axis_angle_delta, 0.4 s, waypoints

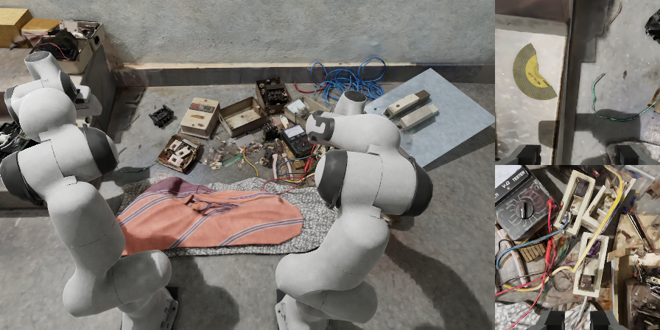R 541 -387 208, 0 0 -100, -18 -98 0, 17. L 582 582 281, 0 0 -100, 17 -99 0, 54. Camera -179 -43 1141, 56 -1 -83, 2 -100 3

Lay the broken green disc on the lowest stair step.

right gripper: 1.9
left position: 0.2 0.1 0.0; rotation: 0.15 0.43 0.89 0.3; gripper: 5.6
